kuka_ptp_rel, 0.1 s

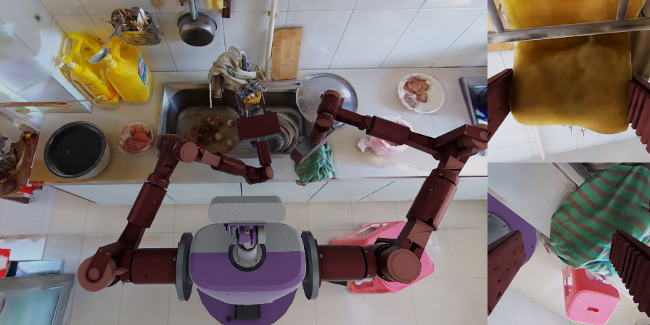R joints 23 56 1 -104 96 93 29, 399 -238 148, 0 0 -100, 64 -76 0, 59. L joints -28 114 49 -82 -28 103 41, 608 -31 220, 97 18 15, -18 98 0, 65. Camera 12 2 1221, 32 0 -95, -2 -100 -1

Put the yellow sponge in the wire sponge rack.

R: GRIP(58.0)
L: PTP_REL {A1 0.21, A2 0.09, A3 0.17, A4 0.22, A5 0.03, A6 -0.02, A7 -0.11}
L: GRIP(24.4)
